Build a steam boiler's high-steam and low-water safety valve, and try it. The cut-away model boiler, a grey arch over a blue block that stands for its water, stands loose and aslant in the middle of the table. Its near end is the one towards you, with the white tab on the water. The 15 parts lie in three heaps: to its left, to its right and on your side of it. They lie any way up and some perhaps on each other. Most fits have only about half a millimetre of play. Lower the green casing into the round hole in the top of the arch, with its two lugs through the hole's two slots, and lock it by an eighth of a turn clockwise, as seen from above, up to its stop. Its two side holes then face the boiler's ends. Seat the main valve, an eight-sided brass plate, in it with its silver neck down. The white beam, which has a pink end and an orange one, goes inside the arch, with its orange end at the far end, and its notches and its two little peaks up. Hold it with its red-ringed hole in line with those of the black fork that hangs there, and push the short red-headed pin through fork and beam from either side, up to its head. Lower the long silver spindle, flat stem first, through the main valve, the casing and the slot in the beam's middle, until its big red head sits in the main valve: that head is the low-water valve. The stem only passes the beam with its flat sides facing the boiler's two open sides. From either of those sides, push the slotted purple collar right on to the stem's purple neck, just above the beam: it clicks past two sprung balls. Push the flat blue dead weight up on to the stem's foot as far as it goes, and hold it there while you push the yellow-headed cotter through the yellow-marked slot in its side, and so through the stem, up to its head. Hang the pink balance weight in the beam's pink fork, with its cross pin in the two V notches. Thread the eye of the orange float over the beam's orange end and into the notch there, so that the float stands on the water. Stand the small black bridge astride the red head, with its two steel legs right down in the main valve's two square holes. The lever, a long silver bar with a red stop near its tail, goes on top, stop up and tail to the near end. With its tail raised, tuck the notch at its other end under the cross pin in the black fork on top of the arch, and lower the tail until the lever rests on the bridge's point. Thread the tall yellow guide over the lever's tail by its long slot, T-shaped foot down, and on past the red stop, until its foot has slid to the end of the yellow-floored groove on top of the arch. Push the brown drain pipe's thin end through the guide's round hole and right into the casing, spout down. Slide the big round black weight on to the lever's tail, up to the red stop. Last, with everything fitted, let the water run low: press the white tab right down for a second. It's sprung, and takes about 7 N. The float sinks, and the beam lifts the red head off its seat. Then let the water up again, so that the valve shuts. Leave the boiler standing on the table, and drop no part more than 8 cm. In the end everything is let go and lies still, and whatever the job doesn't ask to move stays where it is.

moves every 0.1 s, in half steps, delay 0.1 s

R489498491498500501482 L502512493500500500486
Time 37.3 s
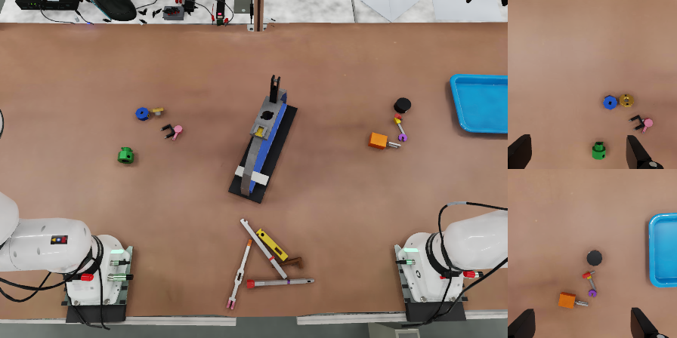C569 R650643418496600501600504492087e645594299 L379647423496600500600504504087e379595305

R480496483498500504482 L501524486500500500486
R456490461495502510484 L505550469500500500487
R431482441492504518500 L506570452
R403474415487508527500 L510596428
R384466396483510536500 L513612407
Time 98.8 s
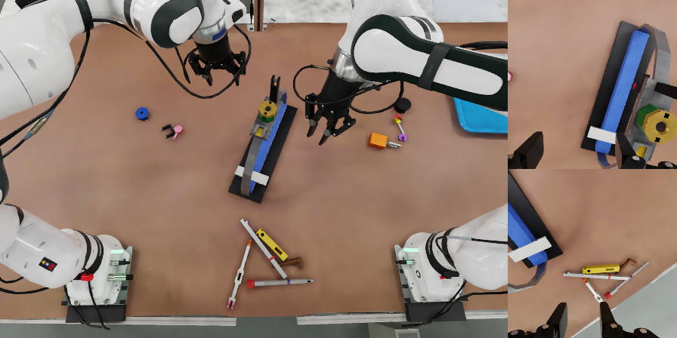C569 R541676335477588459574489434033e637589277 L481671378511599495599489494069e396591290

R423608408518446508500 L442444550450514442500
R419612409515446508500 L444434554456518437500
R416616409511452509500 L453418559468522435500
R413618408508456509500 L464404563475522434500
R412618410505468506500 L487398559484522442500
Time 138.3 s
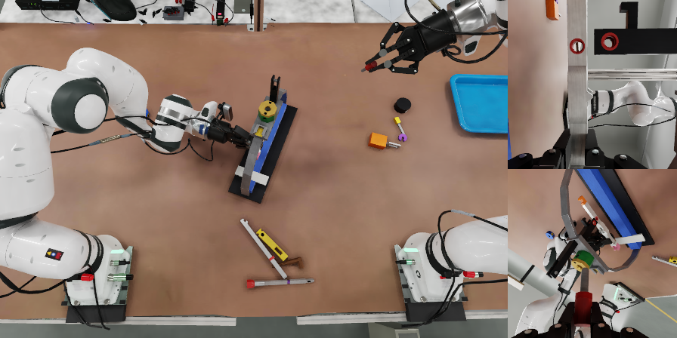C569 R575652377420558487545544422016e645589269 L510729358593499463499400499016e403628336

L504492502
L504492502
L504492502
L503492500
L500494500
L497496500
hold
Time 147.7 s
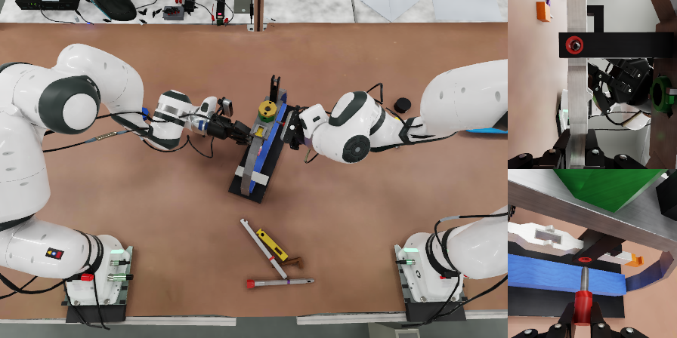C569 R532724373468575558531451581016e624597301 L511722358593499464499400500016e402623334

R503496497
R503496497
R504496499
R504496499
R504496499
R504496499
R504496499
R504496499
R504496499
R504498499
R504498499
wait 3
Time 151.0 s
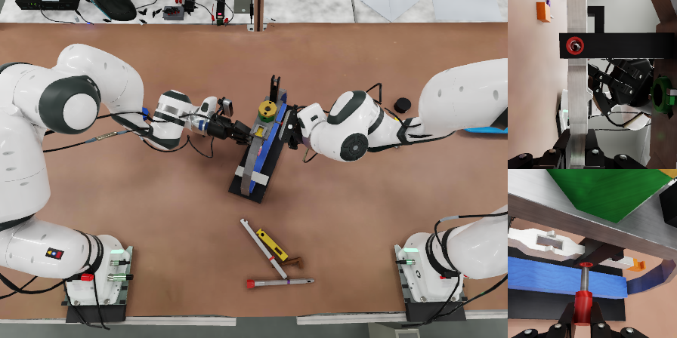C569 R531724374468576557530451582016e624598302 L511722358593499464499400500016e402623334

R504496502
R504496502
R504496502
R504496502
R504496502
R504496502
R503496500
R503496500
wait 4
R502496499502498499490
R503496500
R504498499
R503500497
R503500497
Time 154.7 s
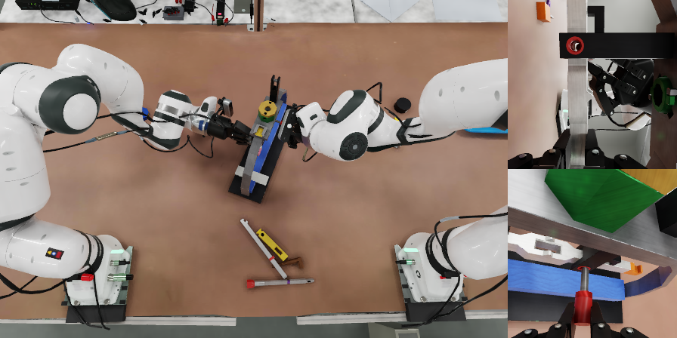C569 R530723374468575557529450582016e624597301 L511722358593499464499400500016e402623334

R497506503
R497506503
R497506503
R497506503
R498504501
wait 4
R497500503
R493500504501500502490
R488500505
R485502507
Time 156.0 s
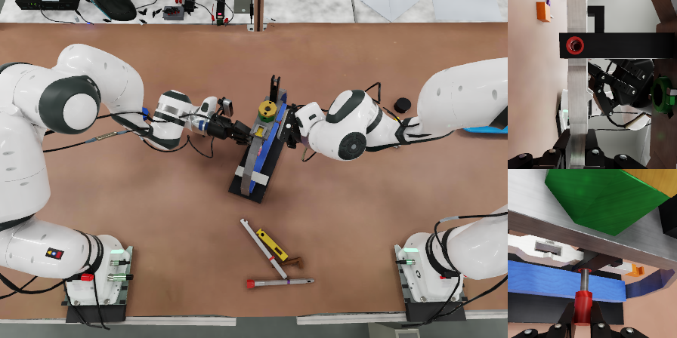C569 R529723374467575557529450582016e623598302 L511722358593499464499400500016e402623334

R484502509
R484502509
R481500509
R475500511
R472500514
R500500500
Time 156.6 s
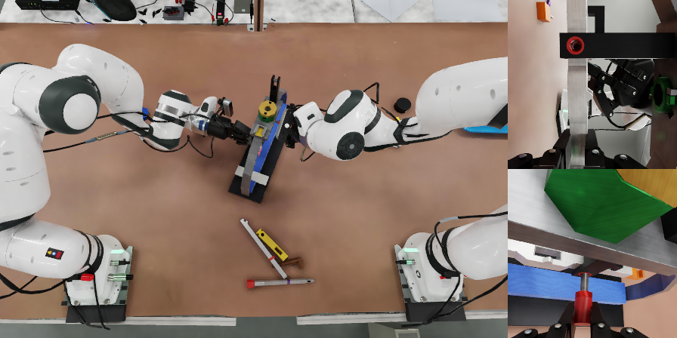C569 R529723375468575557529450582016e623598303 L511722358593499464499400500016e402623334

R500500500500500500490
hold
hold
R496500501500500503490
R493502504498498504490
R487502506
R484502509
R479502510
R475502511
R471502512
R468500515
R500500500500500500490
hold
hold
hold
R500500500500498503490
R501500502
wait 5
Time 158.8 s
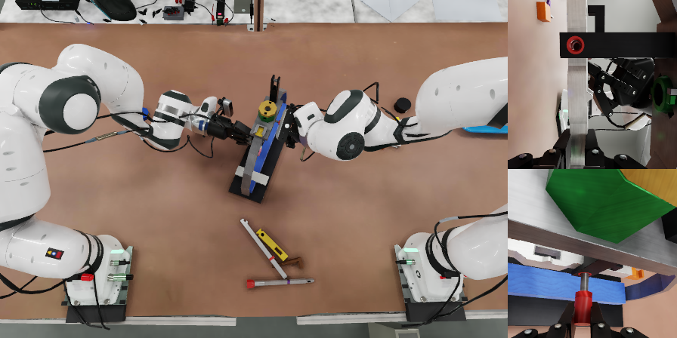C569 R529723375467575558528450582016e623598303 L511722358593499464499400500016e402623334

hold
hold
hold
hold
hold
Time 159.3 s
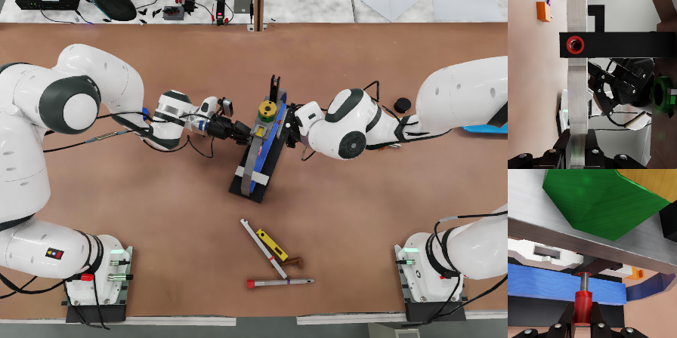C569 R529724375466575557528451582016e623598303 L511723358593499464499400500016e402623334

R496500501
R493500504
R487500506
R482500507
R478500508
R475500511
R471500512
R466500513
R500500500
hold
hold
hold
R500500500501498502490
R501500502500496503490
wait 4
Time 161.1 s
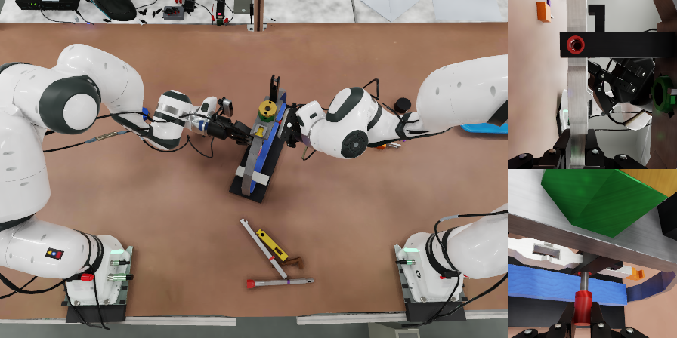C569 R529724375465575556528451583016e623598304 L511723358593499464499400500016e402623334

hold
R496500501
R491498502
R485498505
R484498506
R478498508
R475498508
R469498511
R466498513
R462498514
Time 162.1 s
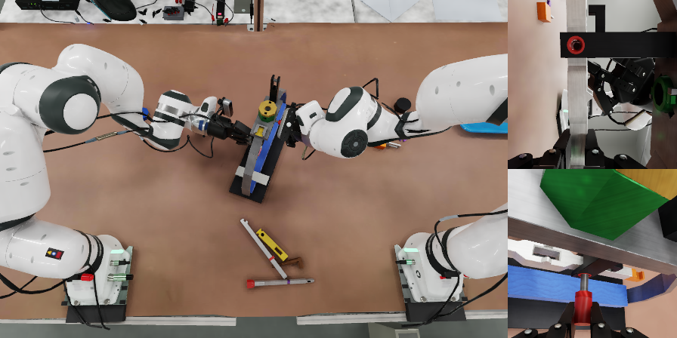C569 R528724375464575556528451583016e623599304 L511723358593499464499400500016e402623334

R459498514
R459498514
R464498513
R467498510
R471496509
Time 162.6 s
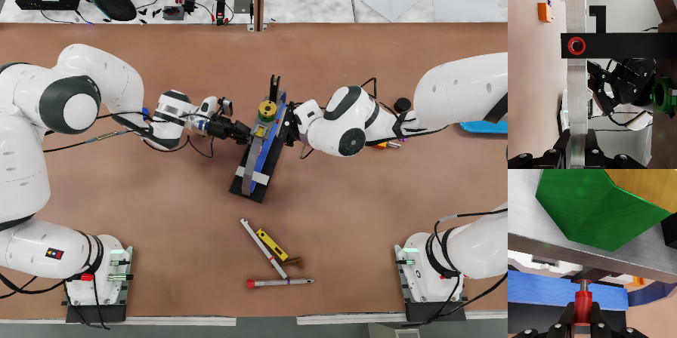C569 R527724376464575556528452583016e623599305 L511723358593500464499400499016e402623334

R471496509
R471496509
R471496509
R471496509
R477496507
R483496504
R489496502
R493496501
R489496502
R485496505
R483496504
R478496505
R475496508
R471498509
R471496509
R471496509
R471496509
R471496509
R471496509
R471496509
R471496509
R471496509
R477496507
R481496506
R487496503
R491496502
R496496498
R500496497
R500496497
R500496497
R500496497
R500496497
R500496497
R500496497
R500496497
R500496497
R500496497
R500496497
R497496500
R493496501
R489496502
R484496503
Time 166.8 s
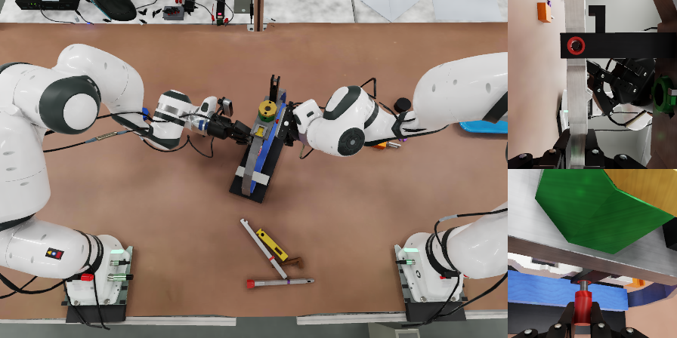C569 R527724376464575556527451583016e623600306 L511723358593500464499400499016e402623334

R481496506
R477496507
R472496508
R471496509
R471496509
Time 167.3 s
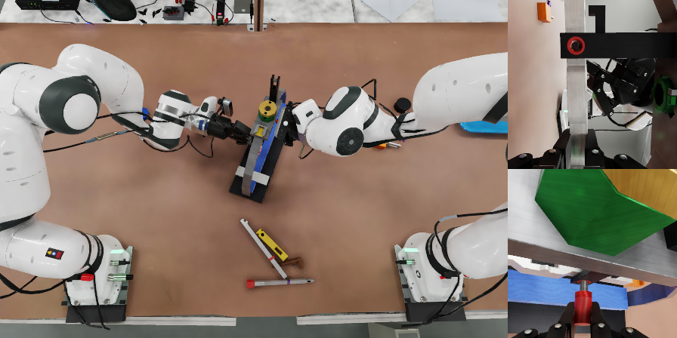C569 R527724376465575556527451583016e623599305 L511723358593500464499400499016e402623334

R471496509
R471496509
R470496508
R470496508
R471496509
R471496509
R470496508
R474496507
R480496504501500502490
R484496503
R490496501
R496496498
R500496497498500501490
R500496497
R500496497
R500496497
R500496497
R500496497
R500496497
R500496497
R500496497
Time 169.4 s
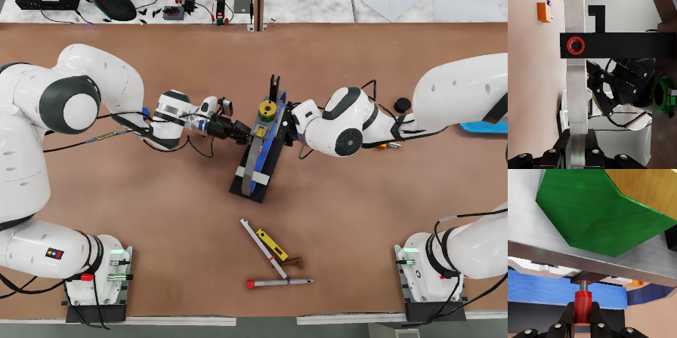C569 R526724376466575556528451583016e622599305 L511723358593499464499400499016e402623334

R496496498
R493494501
R489494502
R484494503
R480494504
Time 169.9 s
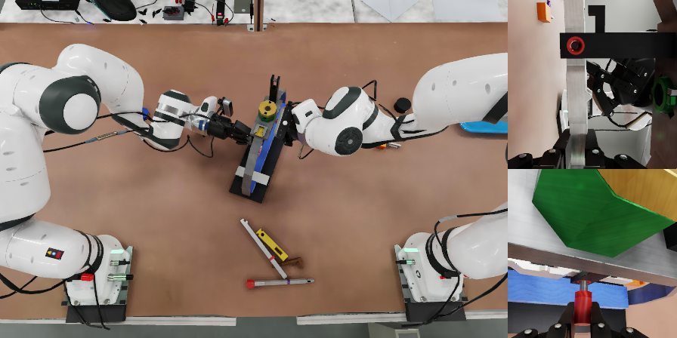C569 R526724376466576556528452583016e622599305 L511723358593499464499400499017e402623334

R477494507
R472496508
R500500500500500500490
hold
hold
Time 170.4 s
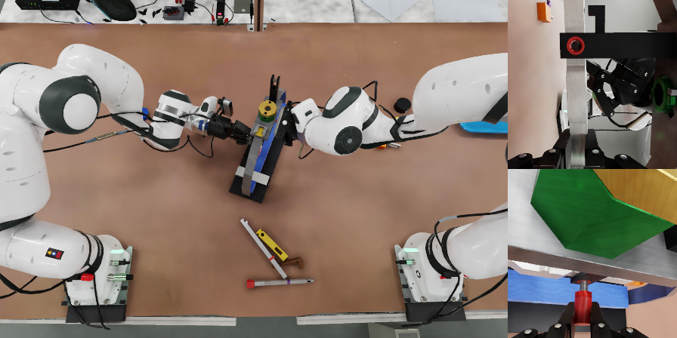C569 R526724376466576555528452583016e622599305 L511723358593499464499400499017e402623334

hold
R498502501502496506490
R498504501505494512490
R498506504506490519490
R497506505507488523490
R494506505504490517490
R491504505500494513490
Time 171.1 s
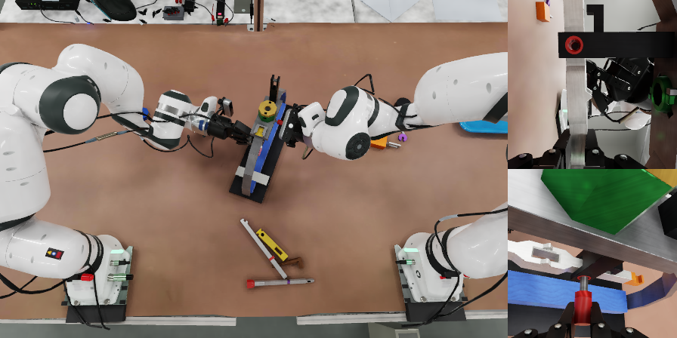C569 R528725376459571557528451582016e623599306 L511722358593499464499400500016e402623334

R487502506500496506490
R487502506
R487502506
R487502506
R487502506
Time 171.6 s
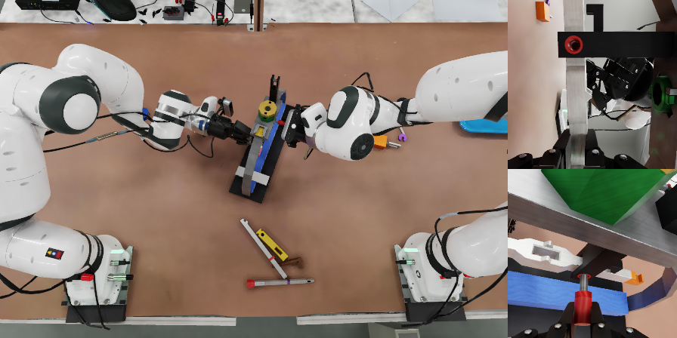C569 R528725376457570557528451582016e624600306 L511722358593499464499400500016e402623334

R487502506
R487502506
R488502505
R490502504
R494502502
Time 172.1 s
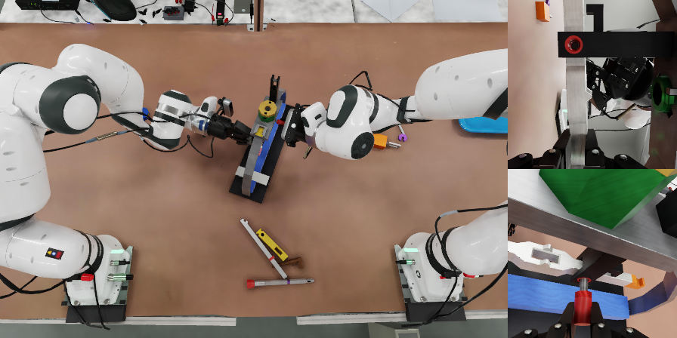C569 R527725377455570556528452583016e624600308 L511722358593499464499400500016e402623334

hold
hold
R504500499
R504500499
R500500500
R494500502500502500490
R494500502
R490500504
R485500505
R482500507
R480500507
R480500507
R480500507
R480500507
R480500507
R480500507
R480500507
R480500507
R480500507
R485500505
R490500504
R496500501
R502500499
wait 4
R497500500
R493500504
R490500504
R485500505
R482500507
R478500508
R478500508
R480500507
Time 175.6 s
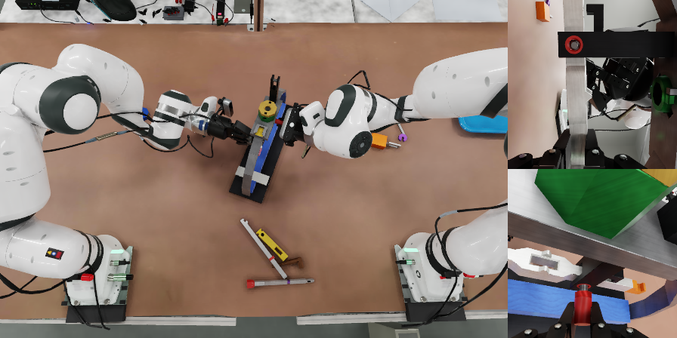C569 R525725377454569556528452583016e623601309 L511722358593499464499400500016e402623334

R482500507
R484500506
R487500506
R488500505
R493500504
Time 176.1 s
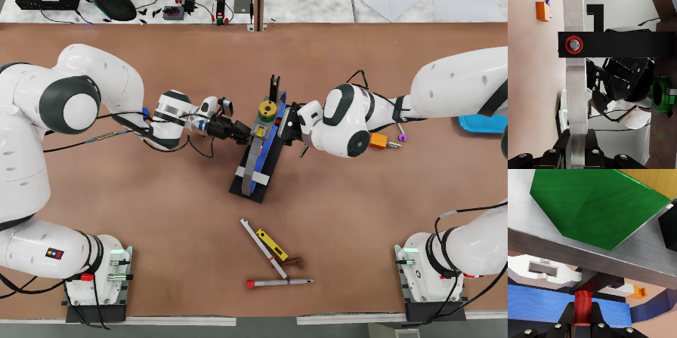C569 R524725378454569556529453583016e623602310 L511722358593499464499400500016e402623334

R493500504
R493500504
R497500503500502500534 L500500500500500500534
R500500500500500500534 L500500500500500500534
R500500500500500500534 L500500500500500500534
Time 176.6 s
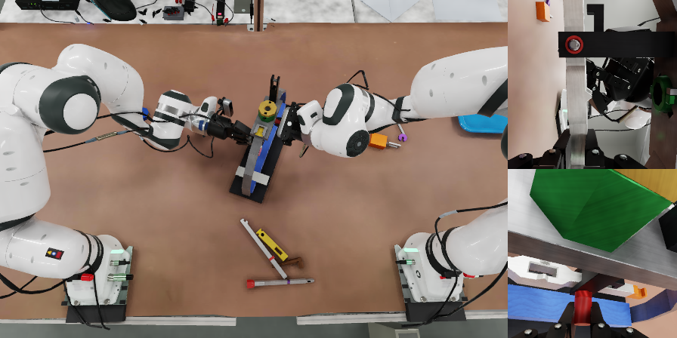C569 R523725378454569556529452583022e623602310 L511722358593499464499400500021e402623334

R506506498499500498523 L500498503500500500524
R518506490497500497511 L501496507502500499512
R527502482 L501496510
R539486469 L499498508
R549470455 L501500507
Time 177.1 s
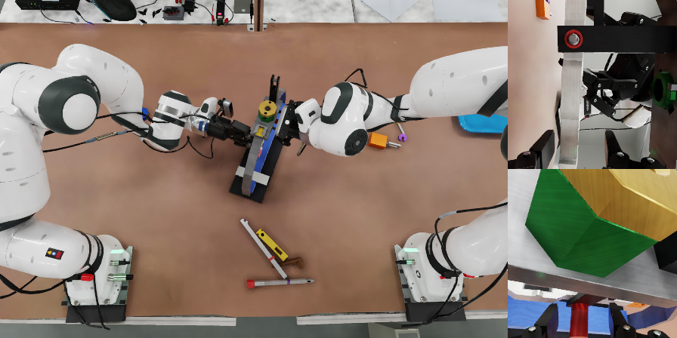C569 R521723378453569556529452583050e623601309 L511722357593499463499400500050e402623334

R563448451500520503500 L492502509
R579430451502538506500 L484502512
R593418457506560510500 L464502520
R600410466509576513500 L446502526
R601410476510584512500 L427496513498506507500
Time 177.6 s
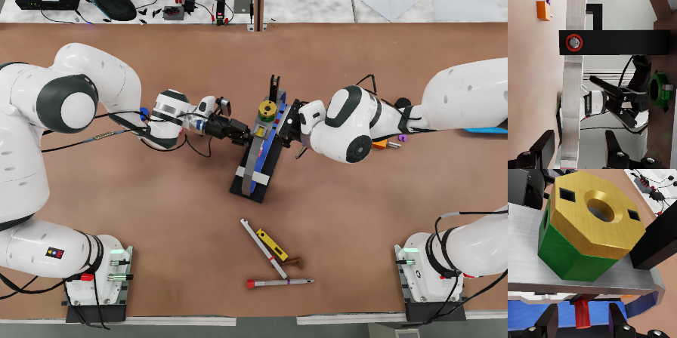C569 R524713373459567561545457578050e625596298 L508722359593499463499400499050e400623334

R601414482508588512500 L415492497496512514500
R599422489504588510519 L417480456494524524500
R594430493499588511519 L424468418492530533500
R587438496493588514518 L434460393494536542500
R579442500489586515506 L442456378497538545500
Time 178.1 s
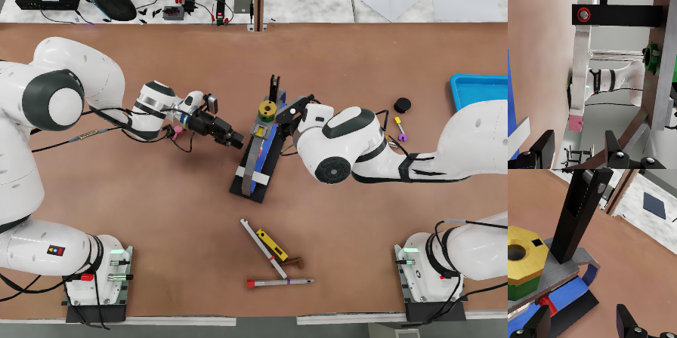C569 R533697371492564576584464540067e628591280 L493721354587508451510400500050e396617330

R568442505483584517500 L450460377501540550500
R561442506479584521500 L456466379506540553500
R553446507474582525500 L463478384510540555500
R549450505469582529500 L470486389516538555500
R546456508465578533500 L478494395519536552500
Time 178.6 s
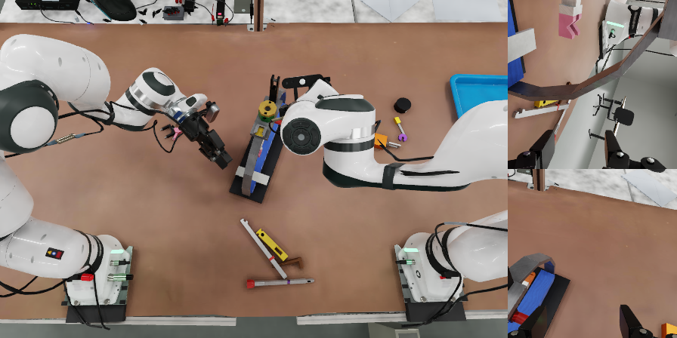C569 R542684371521575563597478494070e628591277 L482714332563531429538408493050e396603315

R545460512462574535500 L486500398522534550500
R546462516459568541500 L492506402526532546500
R543460516456564544500 L497510405529532543500
R544456515455556546500 L503514408532530541500
R547450512457550548500 L505516411535530538500
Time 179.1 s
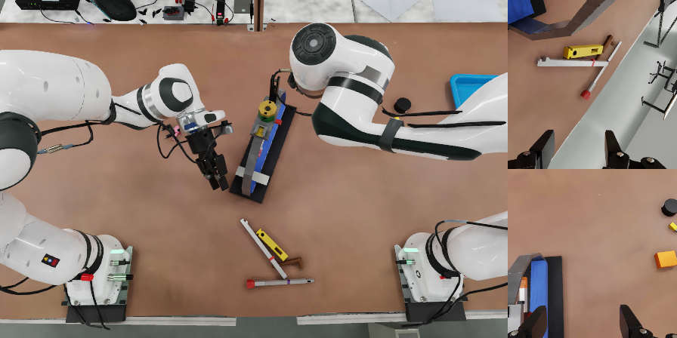C569 R546674372519593532590497456070e629591279 L479714313530556423558425469050e399595299

R551442507459542551500 L511520414537528534500
R555438503462536554500 L513520417539528530500
R558432500467528557500 L518524416543530526500
R561430497469524559500 L520526416546530523500
R564430495473520560500 L526530411551532517500
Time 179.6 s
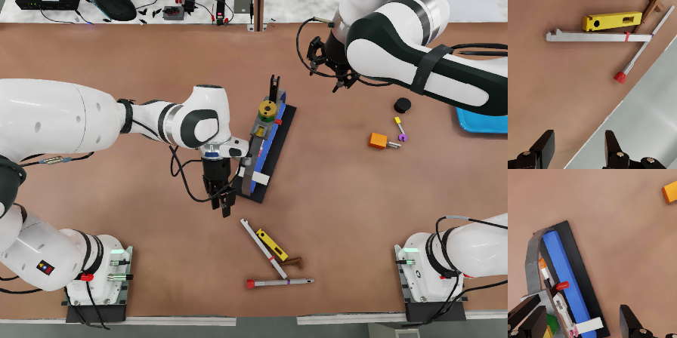C569 R549663374486599504575513435070e634590278 L479718297500576435562449440050e401592288

R566434494474516562500 L529532409554534511500
R566436494478512561500 L532534406557536501500
R566434491483508560500 L536536403557536496500
R560440490488506550500 L539538401554538486500
R556446489491504542500 L540540399551538480500
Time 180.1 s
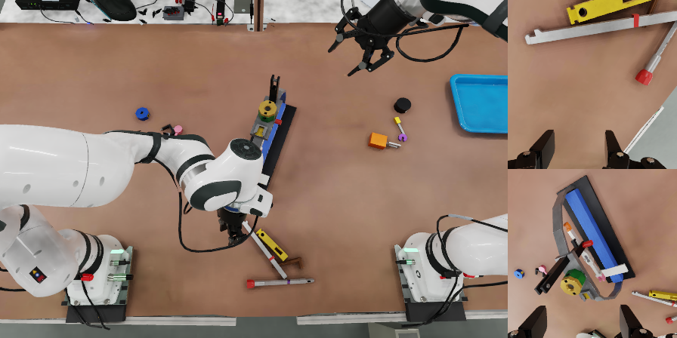C569 R556647376448585491562531428070e640589272 L484725279482593468546479414050e402591278

R546462486494504529500 L542542395545540469500
R538476486494504521500 L544544391540542463500
R531492487495504512500 L544546388528542462500
R526502488497504508500 L542550387520540462500
R525508486497504505500 L540556405508530469500
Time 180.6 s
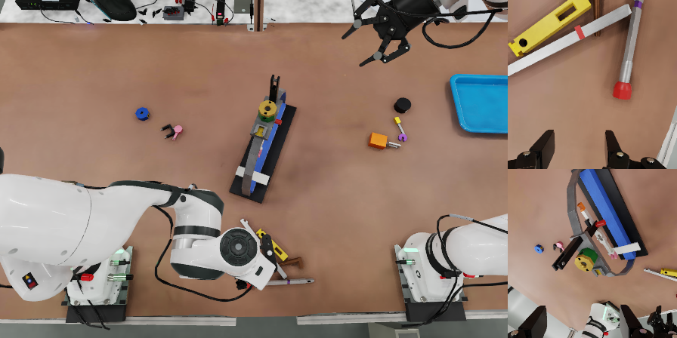C569 R559639377435575489557538427070e643589270 L491733261497600500516500401050e404591271

R526508488497506505500 L536566422499522477500
R526508488498506504500 L527562448492510488500
R526508488498506504500 L524556466490502495500
R525508489 L520538477490498498500
R519504491 L520522480493496498500
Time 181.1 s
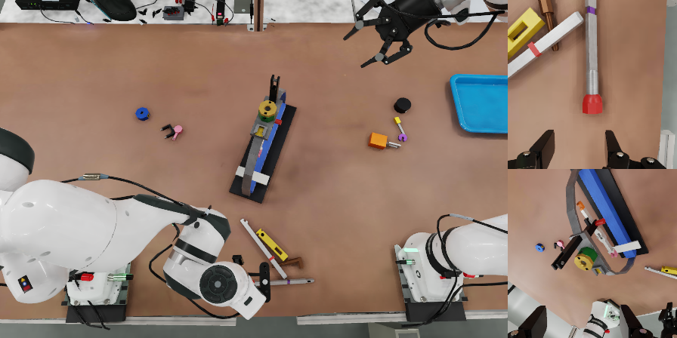C569 R561640376434574489556538426070e643589269 L494742252508600503503503400050e410593273

R509502495 L523508480495496497500
L524502479497496497500
R497500503 L524502479497496497500
R495500507 L523502480497496497500
R495502507 L520504483
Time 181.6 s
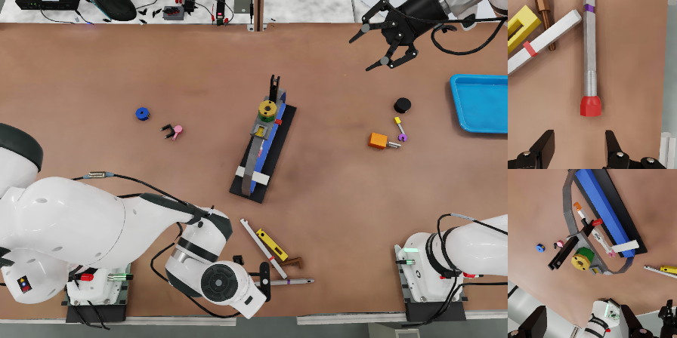C569 R563640374433574490554539425070e644589266 L495744251509600503503503400050e412594274

R495502507 L514506488
R495502507 L508506493
R494502505 L503506497
R494502505
R495502504
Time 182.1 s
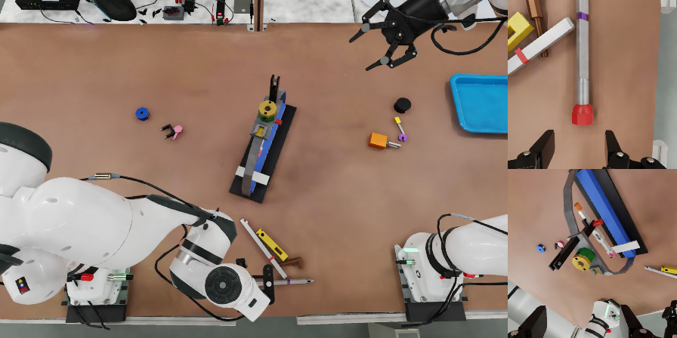C569 R563640374433574490554539425070e644589266 L497744249509600501504501400050e415595275

R495502504 L498496501
R495502504 L498496501
R495500504 L498496501
R497498503 L497496503
R497496503 L497496503
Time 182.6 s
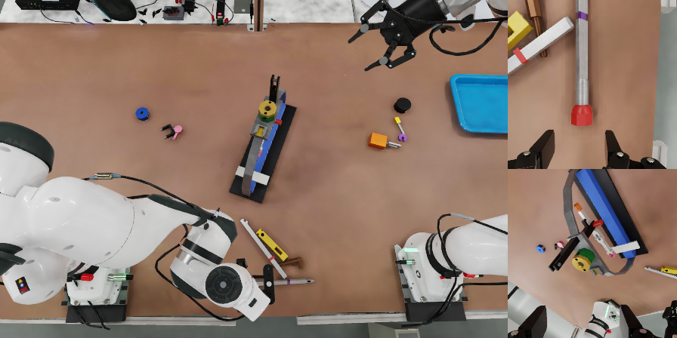C569 R563641375433574490554539425070e644589266 L497745249509600501504501400050e415595275

R498496501 L497496503
R498496501 L497496503
L497496503
L497496503
L497496503
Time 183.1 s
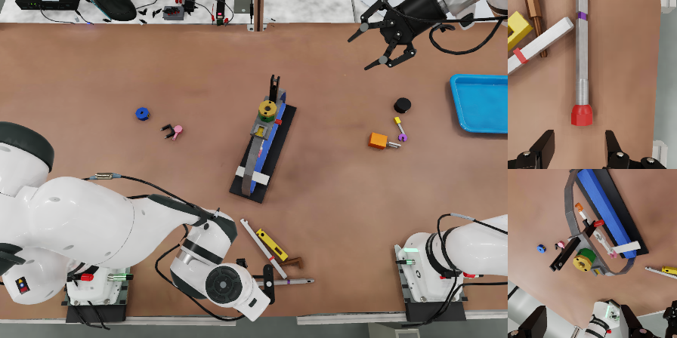C569 R563640375433574490554539425070e644589266 L497745249509600501504501400050e415595275

L497496503
L497496503
L497496503
L496498501
L496500501
L494502500
L496502501
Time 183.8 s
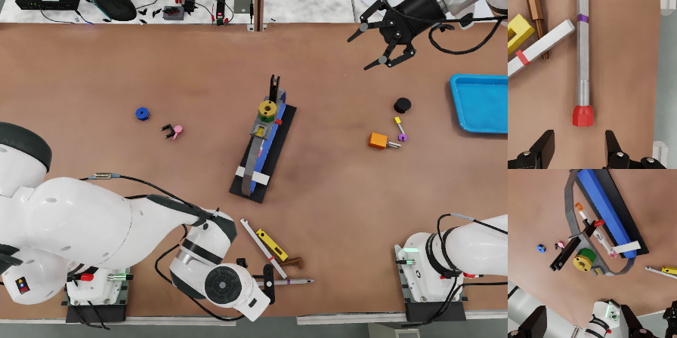C569 R562640375433574490554539425070e644589266 L497744250510600502504501400050e414595275

hold
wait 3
L501508502
L503518500
L504532502
L507546499
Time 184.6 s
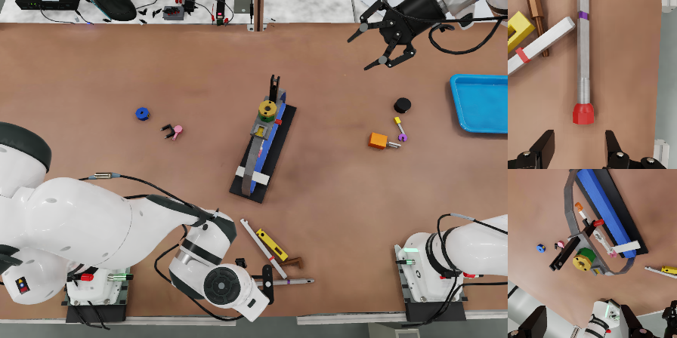C569 R562640375433574490554539426070e644589266 L496745250510600502504502400050e415595275

L509556495494498500500
L511562488493498501500
L512562487493500501500
L514558488
L516552488
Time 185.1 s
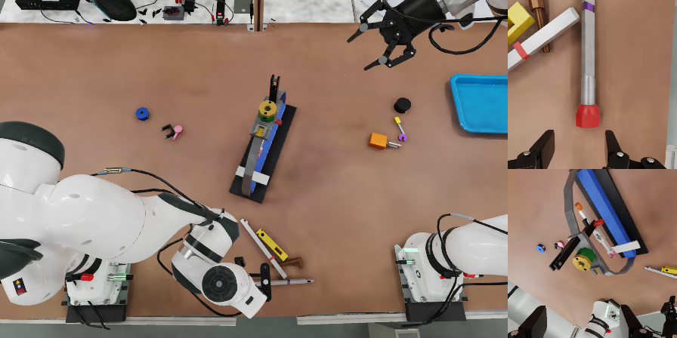C569 R562640375433574490554539426070e644589266 L496750251511599503505502400050e419597276

L519546489
L521542490
L521538490
L519534491
L519530491
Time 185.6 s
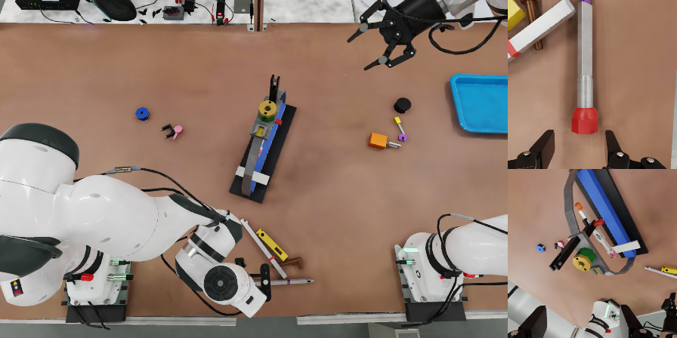C569 R562640375433574490554539426070e644589266 L496755251511599502504501400050e423600277

L518526493
L518524493
L515524493
L515524493
L512522492
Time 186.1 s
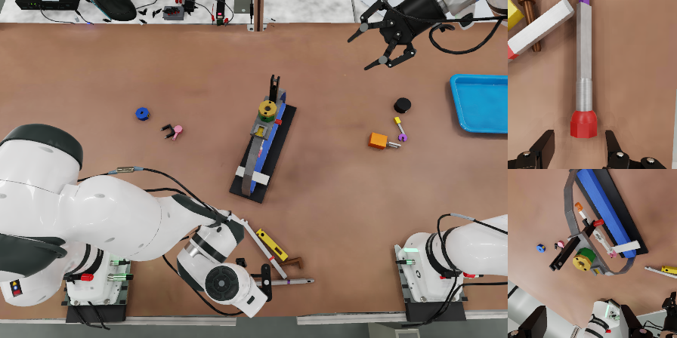C569 R562640375433574490554539425070e644589266 L497756251511599502504501400050e424601277

L510518494
L507510496
L504502499
L501496502
L497492503
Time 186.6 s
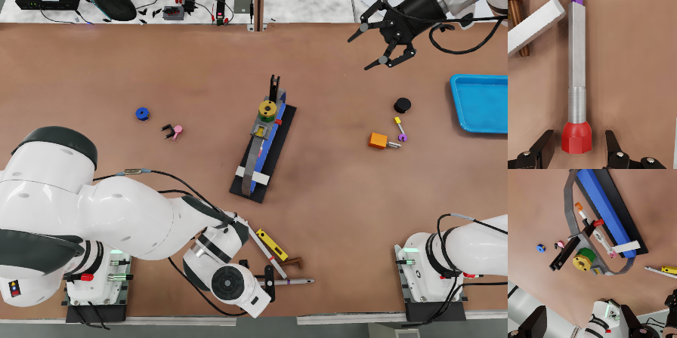C569 R562640375433574490554539425070e644589266 L498759249510600500504500400050e428603278

L497492503
L497492503
L495492504
L495492504
L495492504
L495494504
L494494502
L493496501
L491498502
L493500501
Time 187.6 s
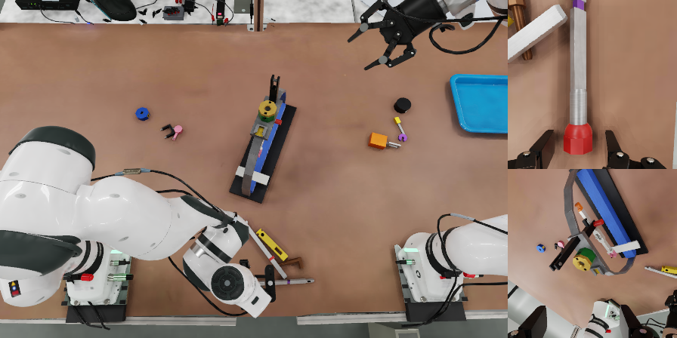C569 R562640375433574490554539425070e644589266 L499758250511599501504500400050e427603278

L494500500
hold
hold
hold
hold
L502500499500498500460
